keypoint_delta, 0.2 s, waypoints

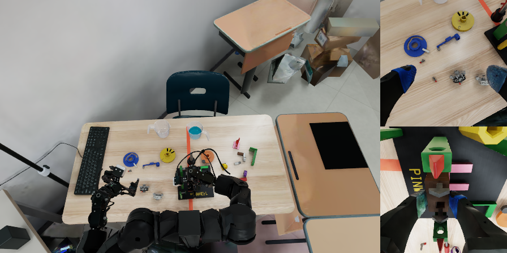R -3 1186 330, -1 100 1, -8 -1 100, 27. L -300 1031 331, 29 68 68, 91 1 -40, 92. Camera 1242, -1 87 50, 100 2 0

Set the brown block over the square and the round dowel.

R499506501501499513503500486 L500500500500501499500500500
